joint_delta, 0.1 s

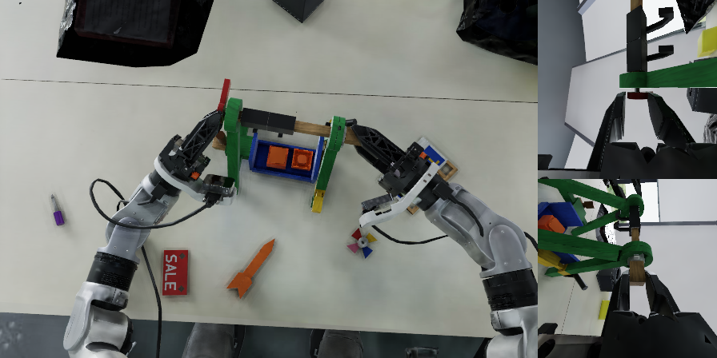R joints -49 -60 38 15 -23 -38 -5, 374 -78 191, 59 81 -1, 0 0 100, 18. L joints -31 37 -16 20 69 -19 41, 383 108 186, 68 -55 47, 54 -5 -84, 26. Camera 145 19 834, 24 2 -97, 10 -100 0

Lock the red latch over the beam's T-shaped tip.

R500500500500500500500482 L502490494489504511492474
